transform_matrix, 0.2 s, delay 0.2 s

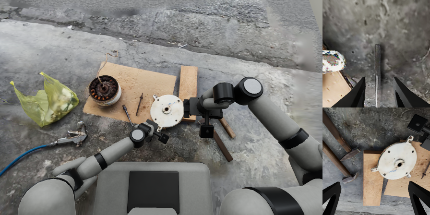R 364 -171 312, 0 3 -100, 2 100 3, 89. L 350 38 19, 1 0 -100, -89 46 0, 34. Camera 145 -21 951, 36 0 -93, 1 -100 1
right matrix: -1.000 0.019 0.003 0.364 0.019 1.000 0.025 -0.171 -0.003 0.025 -1.000 0.312; gripper: 0.089
left matrix: -0.456 -0.890 0.006 0.350 -0.890 0.456 0.001 0.038 -0.004 -0.005 -1.000 0.019; gripper: 0.034

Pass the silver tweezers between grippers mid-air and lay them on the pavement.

left matrix: -0.456 -0.890 0.007 0.350 -0.890 0.456 0.000 0.039 -0.003 -0.006 -1.000 0.010; gripper: 0.036
